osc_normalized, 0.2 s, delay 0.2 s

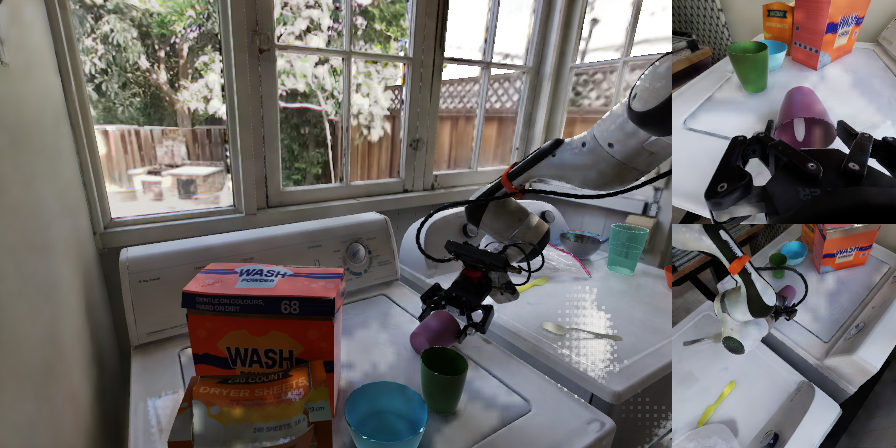R 548 -4 34, -28 84 -47, 95 33 1, 85. Camera 34 437 465, 88 -36 -30, -38 -93 1

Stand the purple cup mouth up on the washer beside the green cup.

[0.000, 0.000, 0.000, 0.000, 0.000, 0.000, -0.06]
